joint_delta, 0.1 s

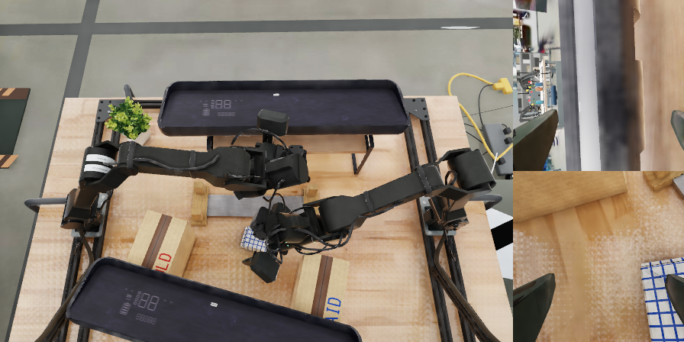R joints 14 108 69 -9 5 37, -93 25 98, -5 69 -72, 89 -30 -35, 76. L joints -1 121 107 -42 -58 33, 143 -35 227, 85 -31 -43, -44 4 -90, 80. Camera -305 13 1015, 41 0 -91, 0 -100 0

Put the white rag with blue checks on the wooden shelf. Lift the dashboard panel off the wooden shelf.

R507504504425575415499 L499501502499497494501
